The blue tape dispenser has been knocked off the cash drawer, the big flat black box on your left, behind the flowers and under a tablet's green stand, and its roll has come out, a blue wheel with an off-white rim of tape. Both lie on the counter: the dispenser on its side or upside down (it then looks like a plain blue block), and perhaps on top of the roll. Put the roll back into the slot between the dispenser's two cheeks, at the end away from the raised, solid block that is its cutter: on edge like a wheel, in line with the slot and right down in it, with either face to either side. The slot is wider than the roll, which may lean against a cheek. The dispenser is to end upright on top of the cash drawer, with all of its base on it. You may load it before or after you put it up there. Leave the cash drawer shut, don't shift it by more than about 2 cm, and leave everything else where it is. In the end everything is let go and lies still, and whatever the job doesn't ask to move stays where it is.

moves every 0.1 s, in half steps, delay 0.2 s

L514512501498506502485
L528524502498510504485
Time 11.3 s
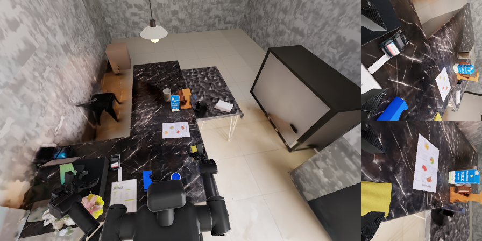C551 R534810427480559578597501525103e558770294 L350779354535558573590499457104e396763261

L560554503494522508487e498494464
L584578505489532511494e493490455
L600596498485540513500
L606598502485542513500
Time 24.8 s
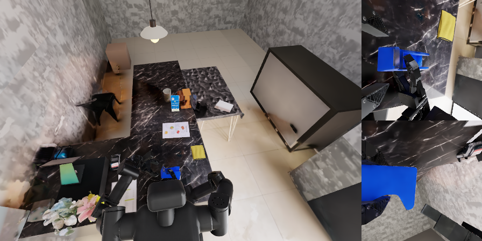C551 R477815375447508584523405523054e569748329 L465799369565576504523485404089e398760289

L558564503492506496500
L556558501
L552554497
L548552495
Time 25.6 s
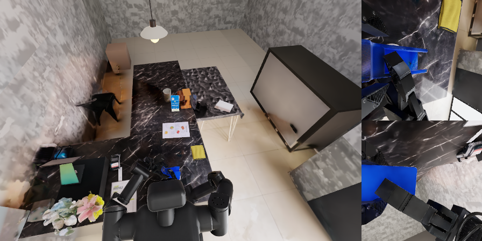C551 R477815375446508584523405523054e569748329 L483818371567574498519481404089e410764293

L500504498
L500504498
hold
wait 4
L500500500500500500460
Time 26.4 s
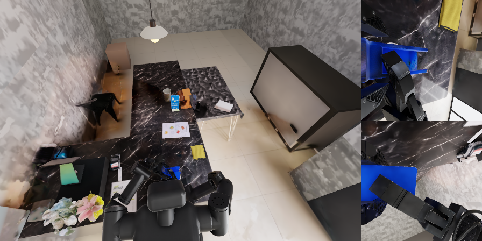C551 R477815375446508584523405523054e569748329 L483819370567574498518481404089e410765293

L500500500500500500460
L500500500500500500460
L500500502500498500460
L500500502500498500460
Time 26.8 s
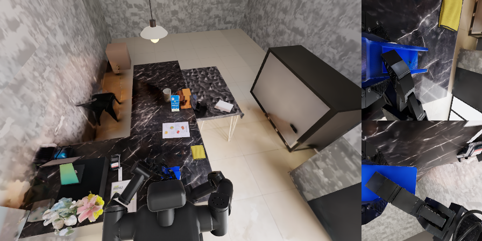C551 R477815375447508584522405523054e569748329 L483819370567574498518481404069e410765293

L500500500500500500460
hold
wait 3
R500500500500500502540
R500500500500500502540
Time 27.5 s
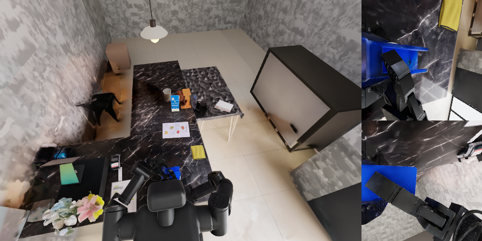C551 R477815375447508584522405523054e569748329 L483819370567574498518481404069e411765293

R502502498500500500540
R506512496496500496528 L502494500
R508512498496502496514 L504494500
R506508500498502498506 L504494500
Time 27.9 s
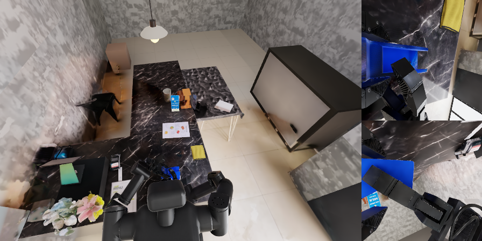C551 R476814375446507584524406523099e569748329 L482820370566575498519480404069e410765293

R504504500 L504494500
R502504500 L502496502
hold
hold
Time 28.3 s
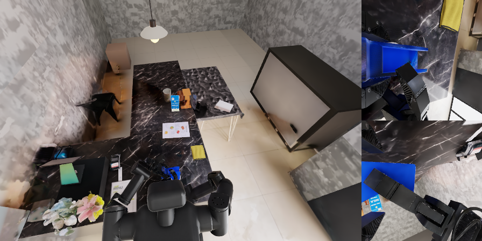C551 R477815375447507584523406523103e569748329 L483819370567574498519480404069e410765293

R511500483
R522498465
R540498436
R551496417
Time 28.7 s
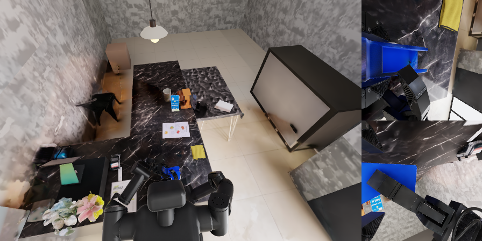C551 R479814373447508584523405523103e572748327 L483819370567574498519481404069e410765293

R548504431485500509500e563502458 L498500500
R541506456475502519500e564496460 L496500498502498500490
R545508479464506528500 L480502493506494502490
R541510484456506534500 L467504488510492503490
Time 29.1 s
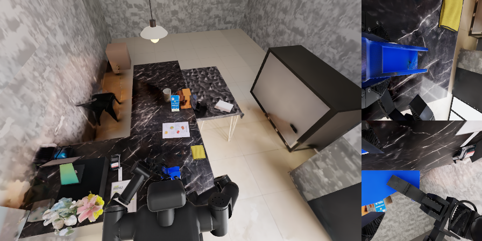C551 R488815360447511584529409531103e582747322 L483819370567574498519481404069e409765291

R538510496456506535500 L433510476520486505490
R530506506458506536500 L410512467528480508490
R525508515458508534500 L387520451531476510490
R521508521456508534500e535482476 L379522443536474508490
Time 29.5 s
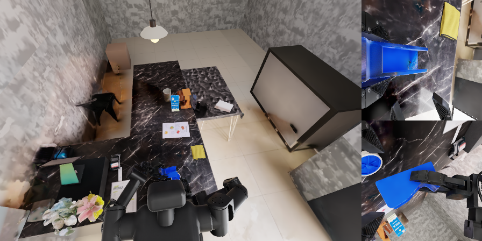C551 R495817357445525579551435556103e593743317 L471819368564575517529497404069e404765276

R515508525458506534500e529488476 L377524437534474508490
R515508525458508534500 L382526433529474510490
R508514527460506532500 L405522442524478507490
R504520526462506530500 L427520452518484505490
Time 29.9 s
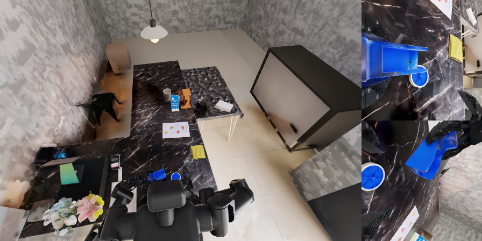C551 R497820361440537571566472570103e598740314 L447820361554568549546525415069e396760249

R500546526475504521500 L458514469510492503490
R491568525485502513500 L475512481504494502490e509492475
R487568517492502506500 L492502494e509500486
R487552511 L496500498
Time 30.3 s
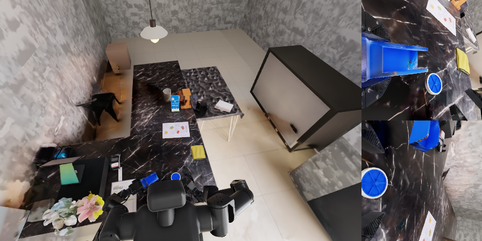C551 R497829366436541565571499571103e596743313 L437823355548565559551534421069e395754236

R492528504e481524489
R496512502e493514490
R500504502
hold
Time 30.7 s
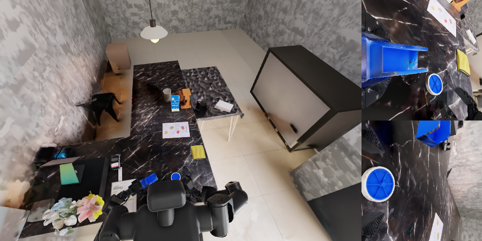C551 R496836368436541565571500570103e591748312 L437823355548565559552534421069e396754235

hold
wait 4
R492512508
R485524515
R478534527
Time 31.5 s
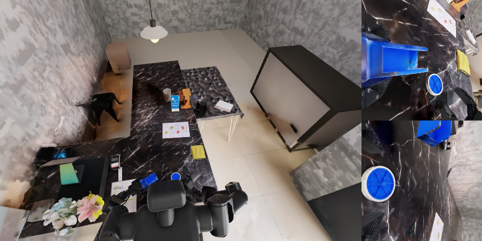C551 R495837368436541565571499571103e589750312 L437823355548565560552534422069e396754235

R476540533
R480532527
R485524519
R493512510
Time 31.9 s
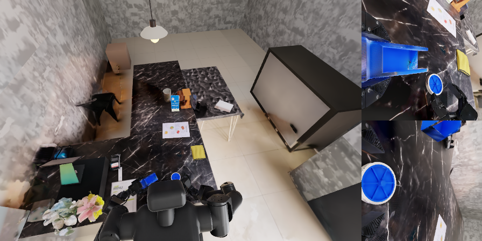C551 R491844374436541565571500571103e582754312 L437823355548565560552534422069e396754235

R498502504
hold
hold
hold
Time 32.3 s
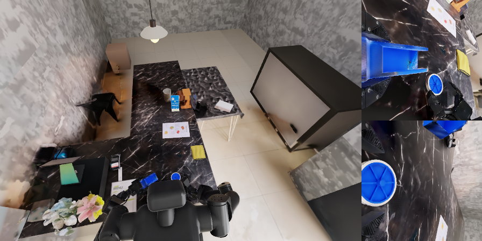C551 R490845375436541565571500570103e579756312 L437823355548565560552534422069e396754235

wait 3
R500500500500500500460
R500500500500500500460
R500500500500500500460
R500500500500500500460
R500500500500500500460
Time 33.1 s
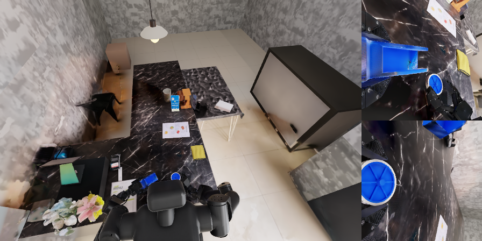C551 R490845375436541565571500570084e579756312 L437823355548565560552534422069e396754235

R500500500500500500460
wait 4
R500482500
R500466498
R492426496490500493490
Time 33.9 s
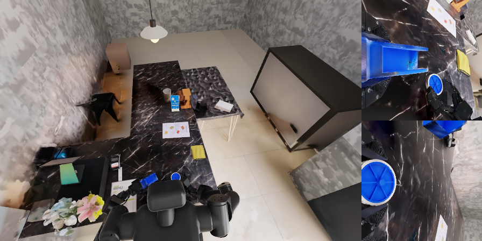C551 R490845374436541565571500570084e581754314 L437823355548565560552534422069e396754235

R486396491483500487490
R469362488471502480490 L508502500
R461360480460502472490 L516504501
R447358479461498474490e502424562 L538506502
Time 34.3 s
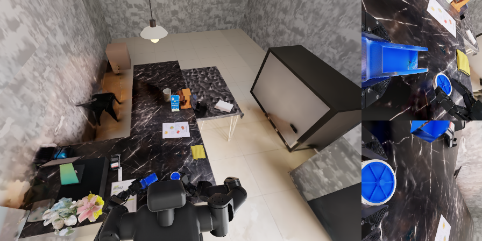C551 R490831371445560558574502567084e590742320 L437823355547565560552535422069e397754235

R453374485464500472490e466446568 L552506505
R453402483462500472490 L564506508
R449418487462500472490 L568508508
R458442492462502468490 L566506508
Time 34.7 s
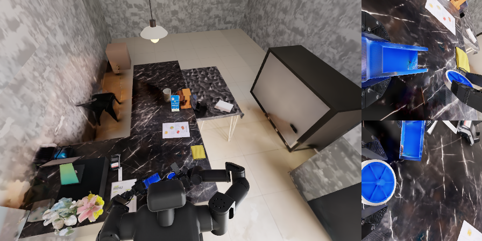C551 R482810362462587533576509564084e586728334 L445825355547565560551535422069e400757236

R458456492460502468490 L562504508
R464470492464502470490 L540502506
R468478494468502472490 L524500505
R480498493475502479490 L510500505
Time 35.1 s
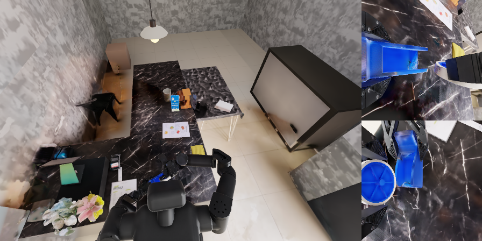C551 R474801356487599499580511559084e563720347 L456826356548565560552534422069e404760237

R486514501487502485490 L506500502
R496526500492500492490
R500528502
R502518500
